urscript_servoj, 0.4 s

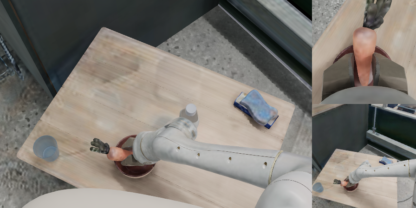R joints -11 48 62 102 -28 32 -46, 469 134 83, 5 55 -84, 98 13 15, 28. Camera 105 -13 1272, 42 6 -90, 13 -99 0
servoj([-0.1857, 0.8297, 1.0748, 1.7743, -0.4939, 0.5613, -0.7987])
rq_move(199)

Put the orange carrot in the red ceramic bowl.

servoj([-0.1849, 0.8322, 1.0727, 1.7809, -0.4994, 0.5552, -0.7941])
rq_move(169)
